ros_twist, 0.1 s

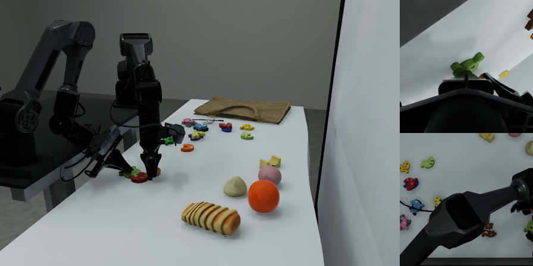R 184 -121 23, 75 22 -62, 21 81 55, 0. L 258 -114 32, 0 0 -100, -40 92 0, 59. Camera 627 -930 459, -25 91 -34, 96 27 0

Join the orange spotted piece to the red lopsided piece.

right_twist: {linear: {x: 0.000, y: 0.006, z: 0.000}, angular: {x: 0.00, y: 0.00, z: 0.00}}
right_gripper: {position: 0.000}
left_twist: {linear: {x: -0.002, y: -0.001, z: -0.008}, angular: {x: 0.00, y: 0.00, z: 0.00}}
left_gripper: {position: 0.019}
